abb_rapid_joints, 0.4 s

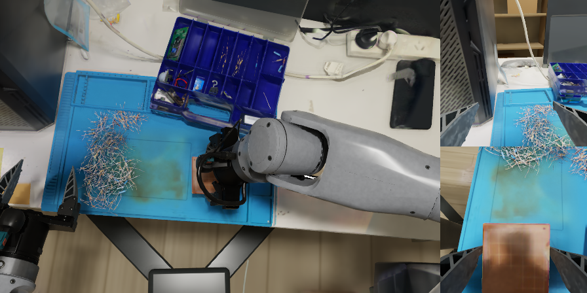R joints -15 -34 -11 -121 42 44 28, 298 -42 56, 4 42 -91, 100 0 5, 71. L joints 159 -74 -105 -144 -19 1 -4, 289 227 147, 96 -13 -25, -14 -99 -1, 83. Camera 137 -16 858, 26 -6 -96, -2 -100 6
T_ROB_R: MoveAbsJ [-15.4,-34.2,-10.5,-120.8,41.5,44.0,28.0], vmax, fine, tool0;
T_ROB_R: g_MoveTo 71.1;
T_ROB_L: MoveAbsJ [158.5,-73.9,-104.8,-143.9,-19.0,1.0,-3.5], vmax, fine, tool0;
T_ROB_L: g_MoveTo 82.5;

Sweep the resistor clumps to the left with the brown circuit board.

T_ROB_R: MoveAbsJ [-12.3,-46.1,-14.2,-115.5,44.8,55.3,25.7], vmax, fine, tool0;
T_ROB_R: g_MoveTo 30.3;
T_ROB_L: g_MoveTo 82.6;
